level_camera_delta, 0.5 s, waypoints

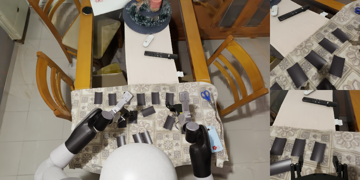R 222 1104 386, -14 59 79, 99 2 16, 69. L -41 1144 363, 44 76 49, 73 2 -69, 64. Camera 1243, 0 92 38, 100 0 0

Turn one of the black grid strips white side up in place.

L590547496487547512499
